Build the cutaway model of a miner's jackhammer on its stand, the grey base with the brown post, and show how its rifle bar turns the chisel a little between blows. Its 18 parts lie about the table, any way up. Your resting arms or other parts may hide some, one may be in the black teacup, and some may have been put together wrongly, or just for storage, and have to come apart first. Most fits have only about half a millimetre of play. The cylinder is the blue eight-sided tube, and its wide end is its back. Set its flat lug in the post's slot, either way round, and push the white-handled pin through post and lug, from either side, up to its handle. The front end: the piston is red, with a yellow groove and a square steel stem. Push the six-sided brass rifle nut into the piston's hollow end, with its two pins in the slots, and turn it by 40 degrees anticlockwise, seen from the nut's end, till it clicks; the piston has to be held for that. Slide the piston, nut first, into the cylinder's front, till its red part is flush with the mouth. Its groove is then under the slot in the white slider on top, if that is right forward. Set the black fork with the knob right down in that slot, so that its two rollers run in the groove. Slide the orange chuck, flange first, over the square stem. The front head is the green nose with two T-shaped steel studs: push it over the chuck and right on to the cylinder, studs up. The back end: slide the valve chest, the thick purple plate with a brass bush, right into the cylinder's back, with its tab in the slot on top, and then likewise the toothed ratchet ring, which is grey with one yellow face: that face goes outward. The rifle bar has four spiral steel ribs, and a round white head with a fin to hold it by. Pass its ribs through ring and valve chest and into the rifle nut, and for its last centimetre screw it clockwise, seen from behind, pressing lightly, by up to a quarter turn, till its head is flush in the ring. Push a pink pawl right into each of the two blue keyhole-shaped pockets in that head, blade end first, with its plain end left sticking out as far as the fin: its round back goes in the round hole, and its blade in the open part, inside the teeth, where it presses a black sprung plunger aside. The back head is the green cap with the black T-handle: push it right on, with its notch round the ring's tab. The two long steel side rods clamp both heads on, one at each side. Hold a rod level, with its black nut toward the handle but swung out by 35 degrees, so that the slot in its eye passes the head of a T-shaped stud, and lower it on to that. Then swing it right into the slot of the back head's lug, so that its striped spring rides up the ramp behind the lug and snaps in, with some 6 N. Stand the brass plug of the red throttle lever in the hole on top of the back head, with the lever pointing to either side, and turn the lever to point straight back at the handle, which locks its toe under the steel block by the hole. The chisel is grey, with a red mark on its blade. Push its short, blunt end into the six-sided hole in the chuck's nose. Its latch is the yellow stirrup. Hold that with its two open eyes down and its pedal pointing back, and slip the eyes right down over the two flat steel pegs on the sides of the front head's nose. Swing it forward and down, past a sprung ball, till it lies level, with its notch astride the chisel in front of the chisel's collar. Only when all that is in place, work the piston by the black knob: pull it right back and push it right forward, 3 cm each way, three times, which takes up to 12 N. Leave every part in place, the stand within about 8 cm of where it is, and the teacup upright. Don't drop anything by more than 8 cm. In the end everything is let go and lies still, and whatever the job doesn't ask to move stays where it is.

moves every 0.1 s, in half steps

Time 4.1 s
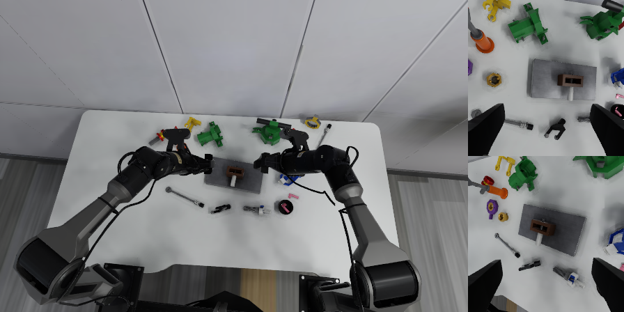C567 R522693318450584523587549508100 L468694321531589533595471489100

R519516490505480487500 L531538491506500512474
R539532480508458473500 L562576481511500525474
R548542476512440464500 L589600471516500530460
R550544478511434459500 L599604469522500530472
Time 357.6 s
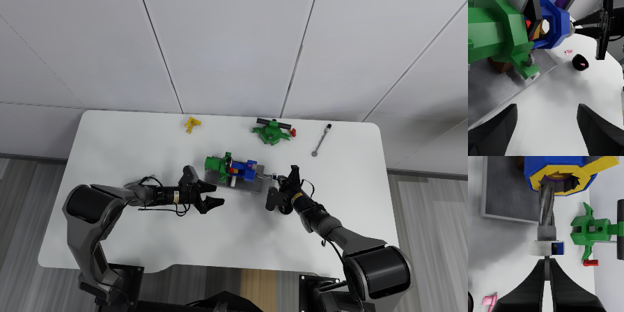C567 R535724319475568569510431571005 L483727305588545514539447425070

R496482509507500504496
R496482509507502504496
R496484509507502504496
R496484509507500504496
R496484509507500504496
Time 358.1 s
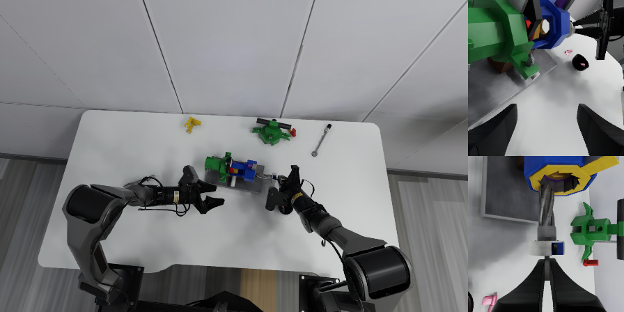C567 R535724319475568569510431571005 L483727305588545514539447425070

R496484509507500504496
R496482509507502504496
R496482509507500504496
R496482509507500504496
R496484509507500504496
R496484509507502504496
R496482509507502504496
R498482510507500504496
R496484509507500504496
R496484509507502504496
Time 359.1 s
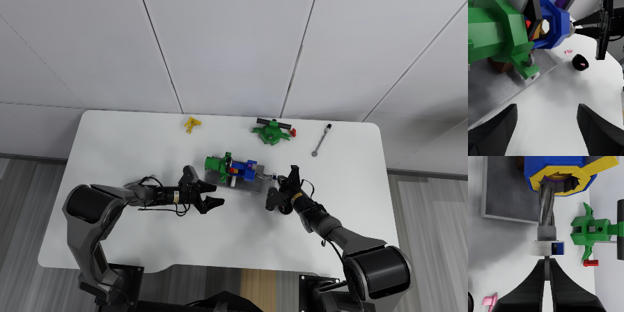C567 R535724319475568569510431571005 L483727305588545514539447425070

R496482509507500504496
R498482510507500504496
R496484509507502504496
R496484509507500504496
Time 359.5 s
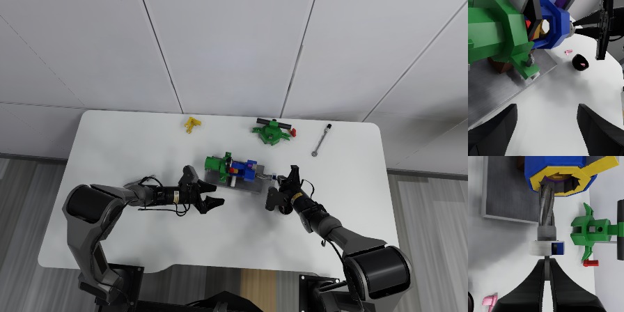C567 R535724319475568569510431571005 L483727305588545514539447425070

R496482509507500504496
R498482510507502504496
R496482509507502504496
R496482509507500504496
R498484510507500504496
R495482513508498508496
R492482517509496514496
R488482518510496512496
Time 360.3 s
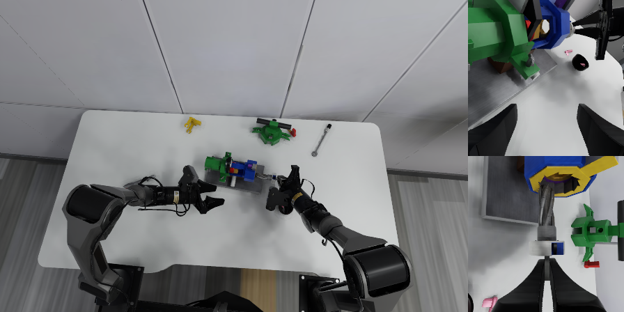C567 R535724320472567569511431572005 L483727305588545514539447425070

R482480516508498510496
R478478516509500506496
R484480515509502506496
R487482513507502504496
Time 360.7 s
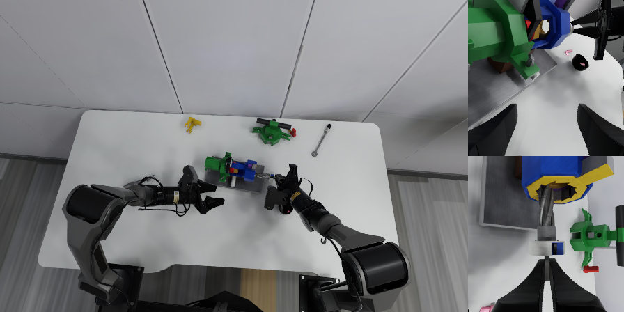C567 R533724320471566569511431571005 L483727305588545514539447425070

R491482512507502504496
R491482512507500504496
R493484511507500504496
R493484511507500504496
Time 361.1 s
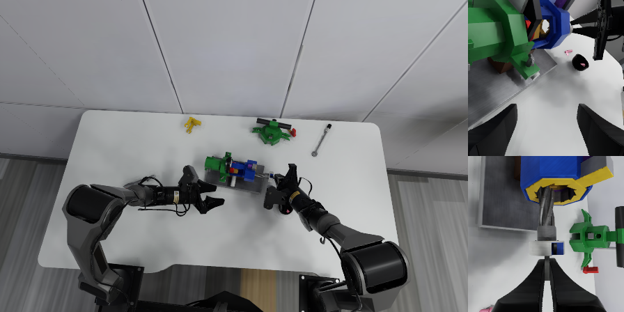C567 R532724321471566569511431571005 L483727305588545514539447425070

R493482511507500504496
R493482511507500504496
R493482511507500504496
R493482511507500504496
R494482509507500504496
R494482509507500504496
R494484509507500504496
R494484509507502504496
R494484509507502504496
R496484509505500503496
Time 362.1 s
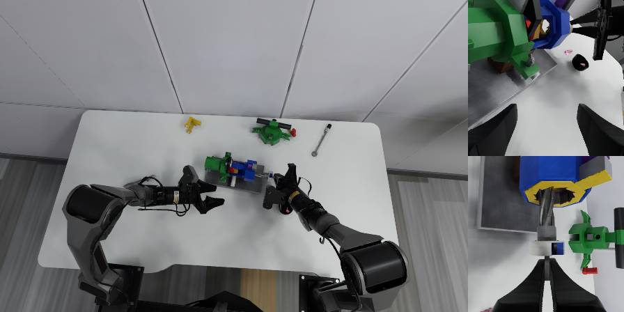C567 R532724321471566570512430571005 L483727305588545514539447425070

R498484508505500503496
R498486508505500503496
R497486505505500503496
R497486505505500503496
R497486505505502503496
R497486505505502503496
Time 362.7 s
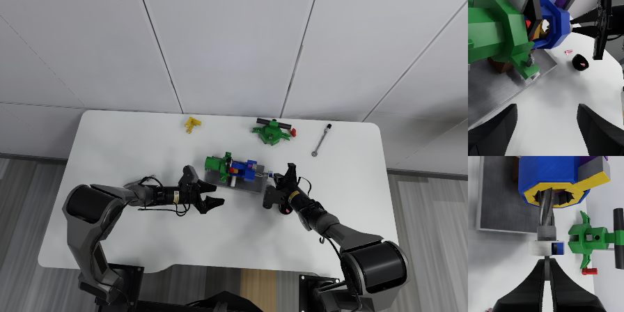C567 R532724321471565570512430571005 L483727305588545514539447425070

R499486506505500503496
R498486508505500503496
R498486508505500503496
R497486505505500503496
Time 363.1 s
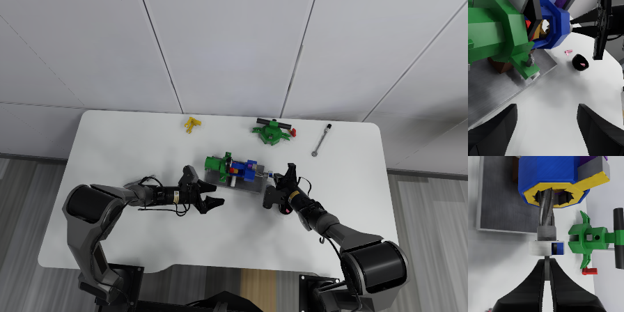C567 R532724321471565570512430571005 L483727305588545514539447425070

R497486505505500503496
R496486507505500503496
R498486508505500503496
R497486505505500503496
R497486505505500503496
R498486508505502503496
R498486508505502503496
R499486506505502503496
R499486506505500503496
R500486508505500503496
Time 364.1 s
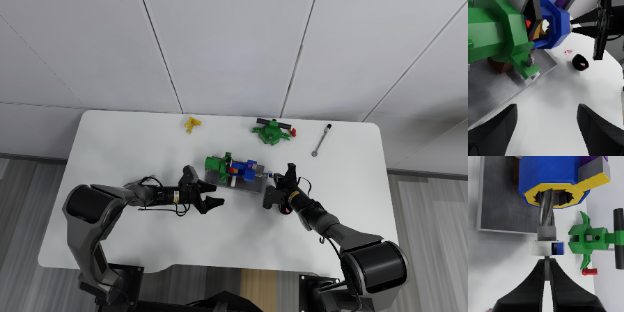C567 R531724321470565570512430571005 L483727305588545514539447425070

R498486508505502503496
R498486508505502503496
R498486508505502503496
R500486508505502503496
R500486508505502503496
R500486508505502503496
R499486506505500503496
R499486506505500503496
R499488506505500503496
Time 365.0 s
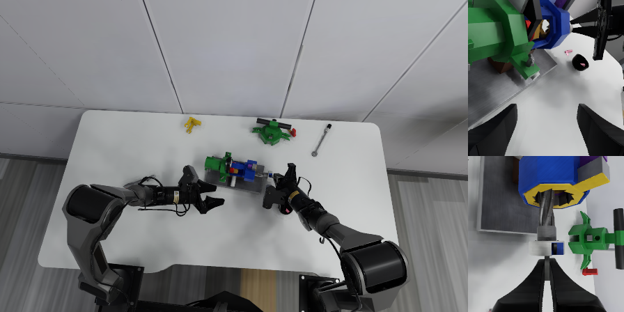C567 R531724321470565570512430571005 L483727305588545514539447425070

R499488506505502503496
R499488506
R499488506
R499488506
R499488506
R501488506
R501488506
R499488506
R499488506
R499488506
R499488506
R499488506
R501488506
R501488506
R499488506
R499488506
R499488506
R499488506
R499488506
R501488506
R501488506
R499488506
R499488506
R499488506
R499488506
R499488506
R499488506
R501488506
R501488506
R499490504
R499490504
R499490504
R499490504
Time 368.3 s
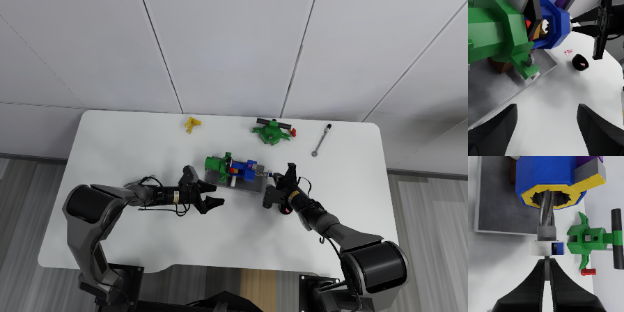C567 R531723322470565570513430570005 L483727305588545514539447425070

R499492504
R499492504
R499492504
R499492504
R501492504
R501492504
R499492504
R499492504
R499492504
R499492504
R497492503
R497492503
R499492504
R499492504
R499492504
R499492504
R499492504
R499492504
R501492504
R501492504
R499492504
R499492504
R499492504
R499492504
R497492503
R497492503
R499492504
R501492504
R499492504
R499492504
R499492504
R499492504
R499492504
R499492504
R499492504
R499492504
R499492504
R500492502
R500494502
R500496500
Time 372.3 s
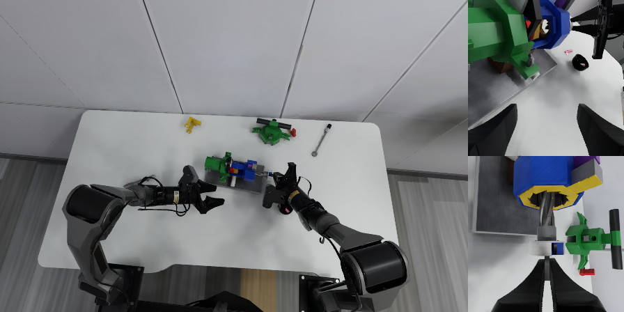C567 R531723322470564571513429569005 L483727305588545514539447425070

R500496500
R500496500
hold
R500496500
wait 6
R496500501
R493500503500502500496
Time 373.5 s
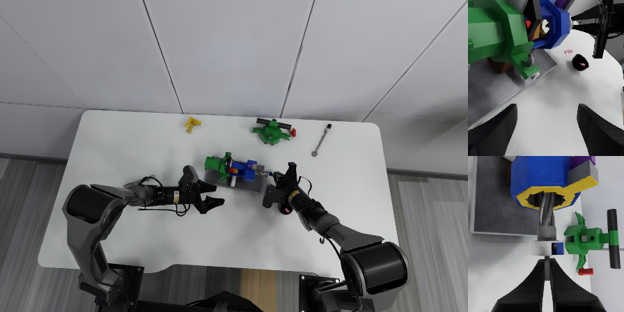C567 R531722322470563571514429569005 L483727305588545514539447425070

R491500504
R489500504
R485500505
R482502506
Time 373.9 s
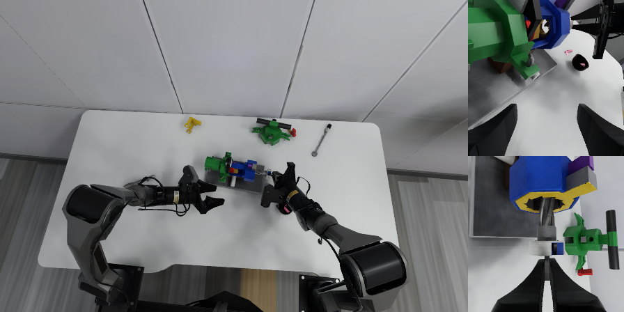C567 R530722322471563572514428568005 L483727305588545514539447425070

R484502507
R480500506
R478500507
R482500506
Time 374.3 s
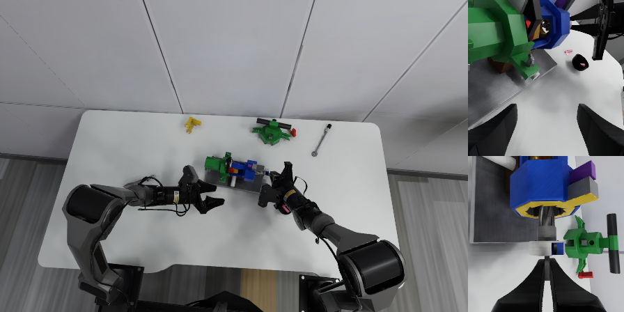C567 R528722322471563572514429569005 L483727305588545514539447425070

R482500508
R480500508
R482500506
R482500508
